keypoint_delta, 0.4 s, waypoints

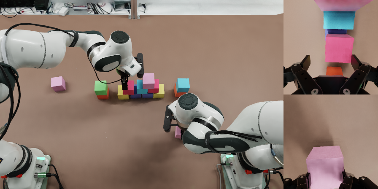R 224 1019 283, 15 99 -3, 18 1 98, 55. L -78 968 538, -1 100 0, 4 0 -100, 88. Camera 1094, 1 90 43, 100 -1 0

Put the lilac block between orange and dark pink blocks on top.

R385394588506501543487501465 L318468509507499495491500503
